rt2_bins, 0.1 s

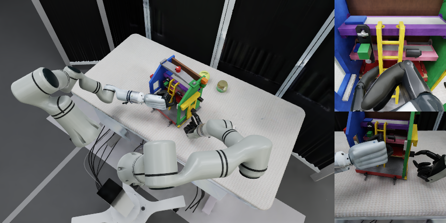R 406 -117 74, 82 57 0, 0 0 -100, 30, tips -17 96 111, -33 122 134, -29 87 77, -41 86 60, -60 81 54. L 422 24 126, 90 -16 -40, -17 -98 0, 37, tips 18 92 115, 42 121 139, 36 84 80, 48 85 63, 64 81 53. Camera -136 -338 976, 46 31 -83, 57 -82 0

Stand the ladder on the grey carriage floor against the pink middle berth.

0 128 128 128 128 128 128 168 128 128 128 128 128 128 128 128 128 128 128 128 128 128 128 128 128 128 128 128 128 151 128 128 128 128 128 128 128 128 128 128 128 128 128 128 128
